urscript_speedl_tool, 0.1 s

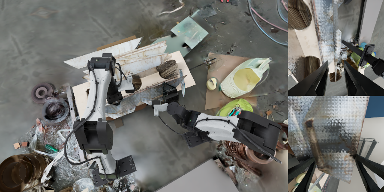R 108 818 250, -34 41 85, -15 -91 38, 95. L -134 761 188, 9 96 -28, 37 -29 -88, 40. Camera 892, 0 96 26, 100 0 0

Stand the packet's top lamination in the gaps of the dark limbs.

speedl(in_tool([0.000, 0.000, 0.000, 0.00, 0.00, 0.00]), a=5) # right
rq_move(74) # right
speedl(in_tool([-0.005, 0.010, 0.002, -0.04, 0.01, -0.04]), a=5) # left
rq_move(153) # left
